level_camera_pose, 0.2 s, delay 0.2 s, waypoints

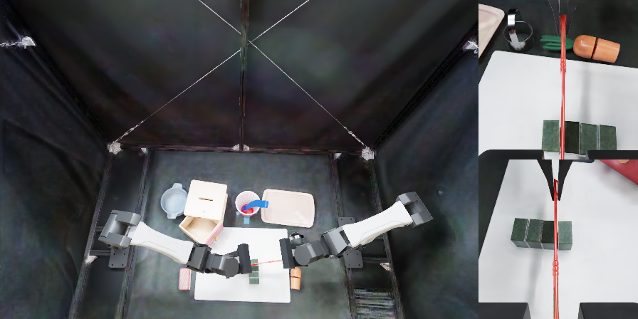R 190 1143 156, -63 77 -6, -10 0 99, 6. L 21 1165 138, 74 67 9, 13 0 -99, 4. Camera 1246, 1 90 44, 100 -1 0
R547786289437577494490500599006 L505791285574567509513500401004

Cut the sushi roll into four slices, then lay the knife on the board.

R548791289437577494490500600000 L506796285575566508512499401000
